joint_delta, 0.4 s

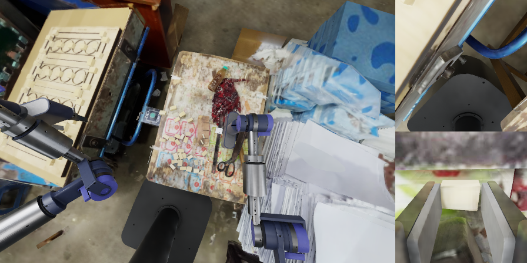R joints 159 -92 -101 -25 12 94 -79, 629 -124 26, -1 0 -100, 98 19 -1, 23. L joints 25 106 -121 -105 66 145 6, 415 473 246, 0 -2 -100, 66 -75 1, 90. Camera 496 -23 816, 12 5 -99, 36 -93 0

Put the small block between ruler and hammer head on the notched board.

R504477529456479528710497
